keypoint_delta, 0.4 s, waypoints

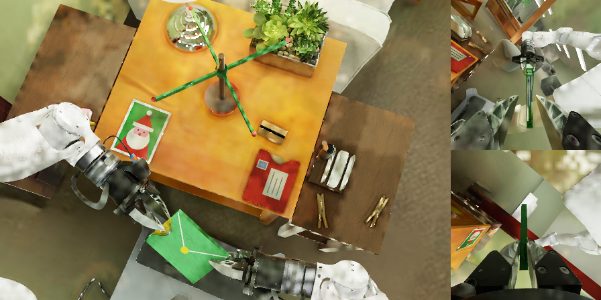R -23 1097 4, -97 11 20, -21 -79 -58, 12. L -140 1077 80, 71 29 -64, -20 -78 -59, 33. Camera 1336, 0 98 22, 100 0 0

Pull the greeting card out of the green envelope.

R500500499498491495502509509 L508504492500504502498495496
